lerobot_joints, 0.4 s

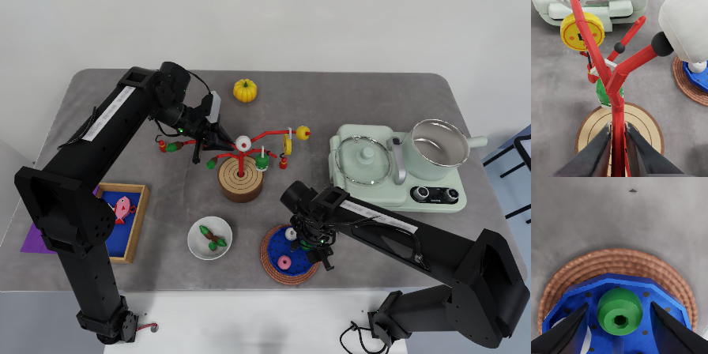R joints 42 89 54 -53 -1 112, 188 -131 46, 0 -1 -100, -93 -36 0, 45. L joints -16 117 110 -70 47 73, 386 66 197, -6 -73 -68, -100 8 0, 8. Camera 0 6 770, 46 -4 -89, -1 -100 4
{"right_j1.pos": 41.7, "right_j2.pos": 88.8, "right_j3.pos": 54.4, "right_j4.pos": -53.3, "right_j5.pos": -0.9, "right_j6.pos": 111.9, "right_grip.pos": 50, "left_j1.pos": -16.4, "left_j2.pos": 116.9, "left_j3.pos": 110.5, "left_j4.pos": -70.4, "left_j5.pos": 47.0, "left_j6.pos": 73.0, "left_grip.pos": 8}

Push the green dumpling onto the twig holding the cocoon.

{"right_j1.pos": 41.3, "right_j2.pos": 89.2, "right_j3.pos": 54.4, "right_j4.pos": -53.3, "right_j5.pos": -1.2, "right_j6.pos": 111.7, "right_grip.pos": 44, "left_j1.pos": -16.9, "left_j2.pos": 118.0, "left_j3.pos": 110.3, "left_j4.pos": -70.6, "left_j5.pos": 45.2, "left_j6.pos": 73.5, "left_grip.pos": 0}
